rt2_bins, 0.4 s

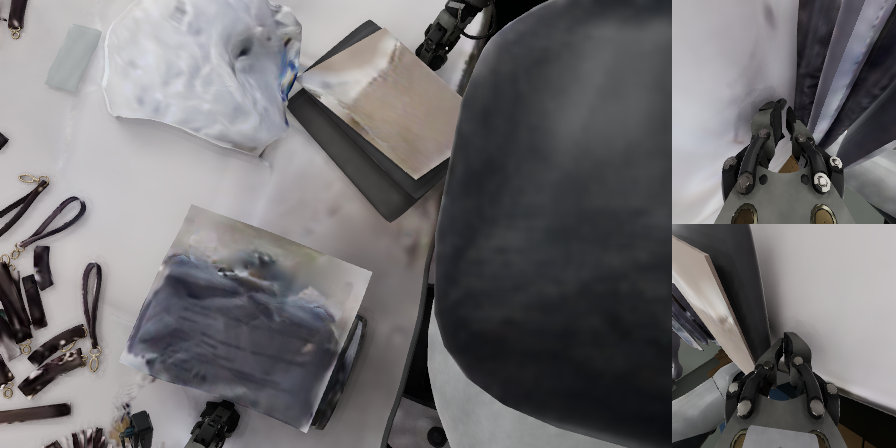R 194 -487 18, 31 52 -79, -41 -68 -61, 0. L 365 217 21, -11 -74 -67, -9 -66 75, 0. Camera 217 62 944, 6 -21 -98, -96 -27 0

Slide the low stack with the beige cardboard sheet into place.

0 132 136 127 128 128 128 255 128 128 128 128 128 128 255
